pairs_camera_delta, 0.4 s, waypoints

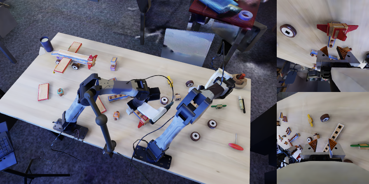R 339 21 1115, -38 5 92, 86 38 34, 56. L -20 96 1108, -15 38 91, -75 56 -35, 50. Camera 1037, 0 -53 -85

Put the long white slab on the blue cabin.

R: position x=+20 y=-7 z=+14 rotation rx=-3.2 ry=+17.8 rz=+1.1 grip=+1 | L: position x=-35 y=-42 z=-2 rotation rx=+7.2 ry=-1.8 rz=+2.0 grip=+1
